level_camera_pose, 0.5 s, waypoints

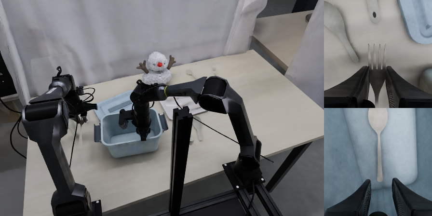R -80 756 577, -2 100 0, -7 0 100, 28. L -349 737 638, 0 100 8, 99 -2 16, 23. Camera 838, 0 72 69, 100 0 0
R480689394498600500493500600028 L413684409500600508599498516023

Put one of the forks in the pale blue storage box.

R503664395482598512550499586041 L438655400509595531595502468000
